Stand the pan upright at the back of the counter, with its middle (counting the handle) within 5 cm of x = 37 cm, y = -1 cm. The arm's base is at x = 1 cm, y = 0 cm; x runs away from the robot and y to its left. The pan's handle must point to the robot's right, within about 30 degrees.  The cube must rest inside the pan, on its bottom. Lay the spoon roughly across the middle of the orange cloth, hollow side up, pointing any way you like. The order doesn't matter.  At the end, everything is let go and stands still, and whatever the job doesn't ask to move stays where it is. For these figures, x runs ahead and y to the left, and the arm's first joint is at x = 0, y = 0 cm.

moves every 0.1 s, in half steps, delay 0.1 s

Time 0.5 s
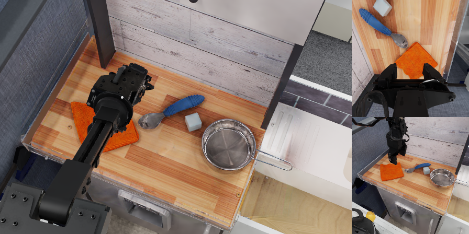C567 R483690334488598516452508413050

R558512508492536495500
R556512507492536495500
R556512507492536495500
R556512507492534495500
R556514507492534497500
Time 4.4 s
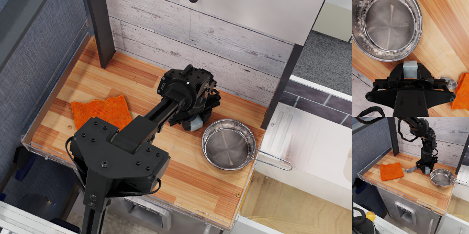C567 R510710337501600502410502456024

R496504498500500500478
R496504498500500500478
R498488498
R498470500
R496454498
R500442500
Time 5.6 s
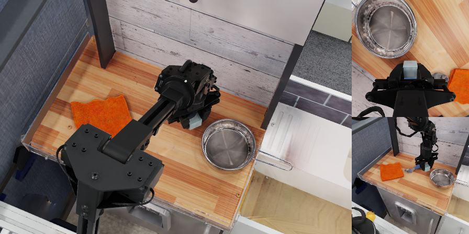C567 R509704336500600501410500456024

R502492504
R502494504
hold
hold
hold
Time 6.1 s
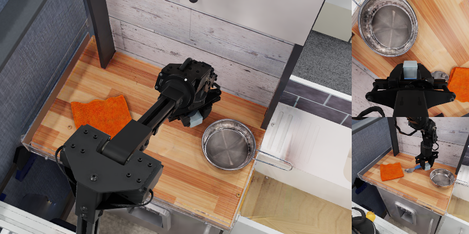C567 R510703336500600501410501456024

hold
R505486494500514502490
R511470491500528500490
R526470482502534498490
R535478473502534500490
R541490466500536500490
R542498464500536500490
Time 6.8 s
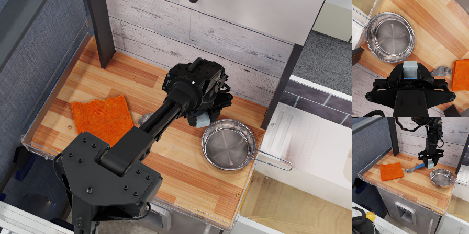C567 R514698333501600502403501478024

R540508464498536500490
R540512464498536500490
R535526467498534500490
R529540471498534502490
R516532479498522502490
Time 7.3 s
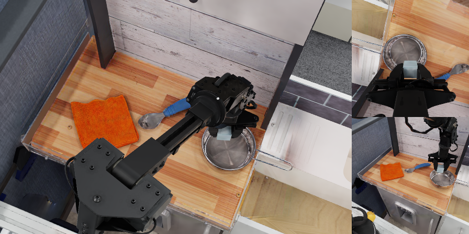C567 R524697327502600503400502509024

R504536484498514502490
R501538492498514500490
R499538492498512502490
R499534492498508502490
R499528492498506502490
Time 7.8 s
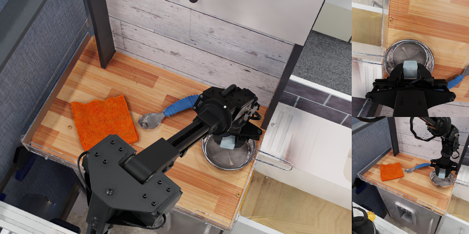C567 R525704326502600503402502521024

R499526492
R499526492
R497526492
R497528492
R497522492498502502514
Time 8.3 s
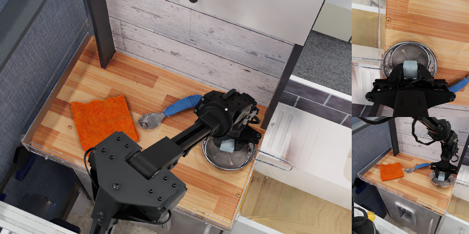C567 R526707325502600503402502522024

R497514492498502502513
R497512494498502502511
R499512494
R499510494
R497510494
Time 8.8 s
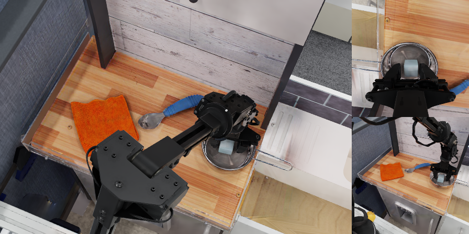C567 R525709325502600502403501522036

R499508494
R500506496
hold
hold
hold
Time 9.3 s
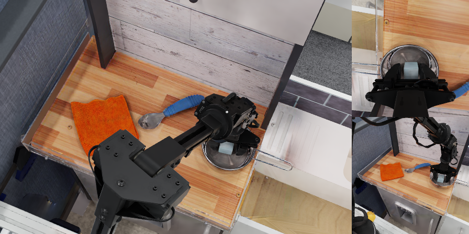C567 R525710325502600502403501523036

hold
R498480500498504500500
R498460500500508500500
R489452513500518500500
R479446526502530498500
R468458539502532496515
R461468549502530496515
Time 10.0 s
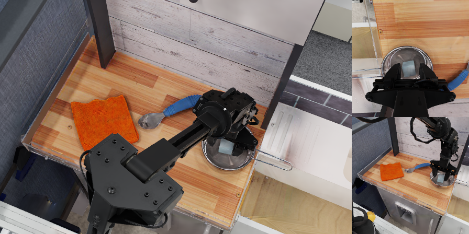C567 R523704325500600499411500545039

R453480552502528498508
R455484550502530498500
R455488550500530498500
R457490548500526498500
R471492533500512498500
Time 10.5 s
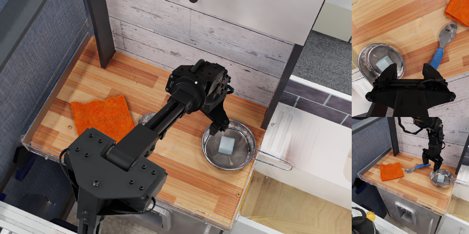C567 R513700336501600501430500572050

R475500526500510500500
R475500526500516500500
R476498524500514500500
R478498522498510500500
R487498515
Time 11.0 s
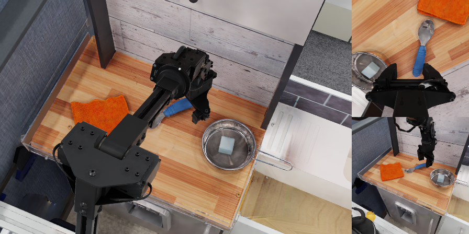C567 R507701341501600501442500581050

R489500513500506500500
R491502513500512500500
R489504515500510498500
R489502515500510498500
R489504515502510498500
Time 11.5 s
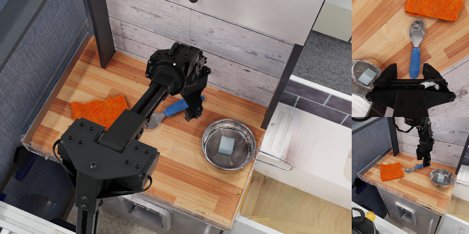C567 R505702343501600499451501587050

R493500513
R495498508
R497496506
R499494508
R499494508
R497496506
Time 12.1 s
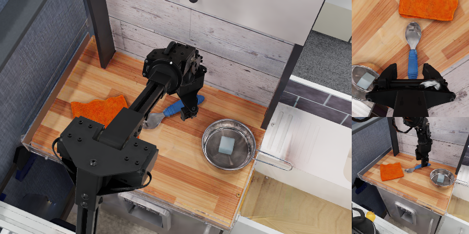C567 R504703344500600499455501589050

R498498504
R500496504
hold
hold
hold
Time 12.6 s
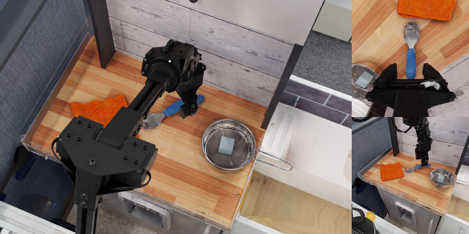C567 R504703345501600499454501589050

hold
R498516500
R496530500
R496540498
R496542496
R497538492
R497530492
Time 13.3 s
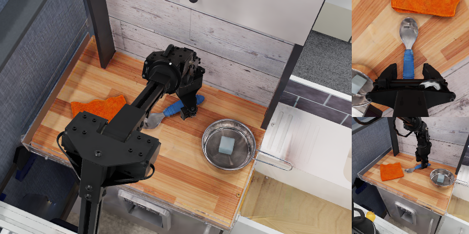C567 R504708346502600501454500589050

R497516494496502502460
R497508494498502502460
R497506494498500502464
R498504496498500502480
R499504494498500502480
